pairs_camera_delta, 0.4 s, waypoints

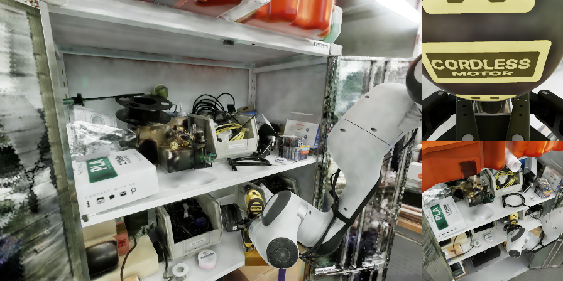R 158 307 788, 0 17 99, 100 0 0, 45. Camera 572, 0 -98 -21

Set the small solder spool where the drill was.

position x=-12 y=+5 z=-87 rotation rx=-2.8 ry=-1.7 rz=-0.1 grip=+25
